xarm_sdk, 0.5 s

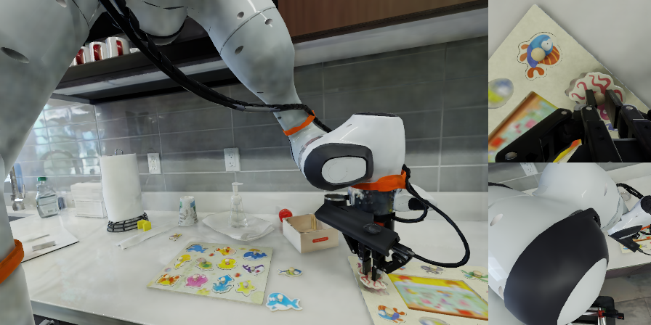R 475 -358 46, 19 0 -98, 57 81 11, 13. Camera -8 -313 352, 88 46 -11, 46 -89 -7
arm.set_servo_cartesian([475.0, -358.0, 45.6, 173.7, 8.8, 143.8])
arm.set_gripper_position(128)

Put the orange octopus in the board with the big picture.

arm.set_servo_cartesian([482.7, -364.7, 35.8, 173.9, 9.3, 145.1])
arm.set_gripper_position(0)
